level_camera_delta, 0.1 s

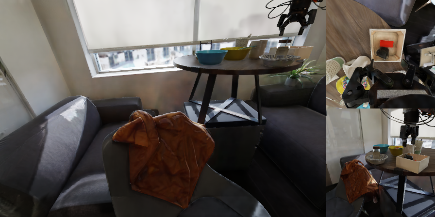R 676 31 804, 1 100 1, 29 0 -96, 85. Camera 151, -3 47 88, 100 6 0

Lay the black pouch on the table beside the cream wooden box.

R501504501499500500501
